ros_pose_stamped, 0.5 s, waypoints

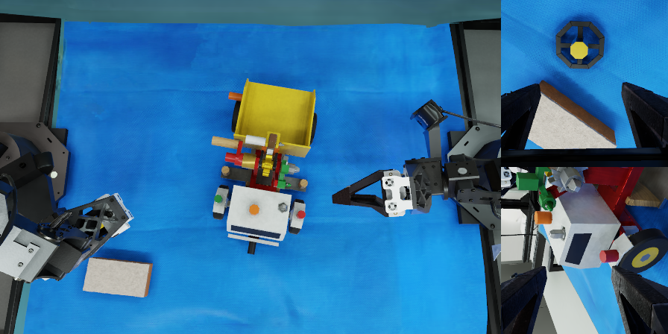R -58 -125 142, -3 92 -39, 23 -38 -90, 48. L -110 273 85, 17 16 -97, 57 -82 -4, 61. Camera -136 20 657, 23 -1 -97, 1 -100 1
right_pose: {position: {x: -0.0575, y: -0.1254, z: 0.1424}, orientation: {x: -0.828, y: -0.103, z: -0.050, w: 0.549}}
right_gripper: {position: 0.0484}
left_pose: {position: {x: -0.1096, y: 0.2733, z: 0.0852}, orientation: {x: -0.949, y: -0.292, z: -0.105, w: 0.051}}
left_gripper: {position: 0.0614}

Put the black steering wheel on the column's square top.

right_pose: {position: {x: -0.0599, y: -0.1297, z: 0.1353}, orientation: {x: -0.821, y: -0.194, z: -0.098, w: 0.529}}
right_gripper: {position: 0.0497}
left_pose: {position: {x: -0.1088, y: 0.2804, z: 0.0682}, orientation: {x: -0.954, y: -0.265, z: -0.130, w: 0.046}}
left_gripper: {position: 0.0625}
